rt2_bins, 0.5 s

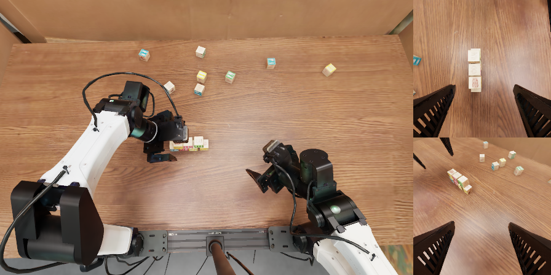R 218 -131 122, 57 51 -64, 66 -75 0, 94. L 281 126 115, -2 -50 -87, -100 1 1, 94. Camera 66 33 790, 32 -1 -95, -3 -100 0

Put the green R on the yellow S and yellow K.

0 128 128 128 128 128 128 0 119 131 132 129 131 129 0
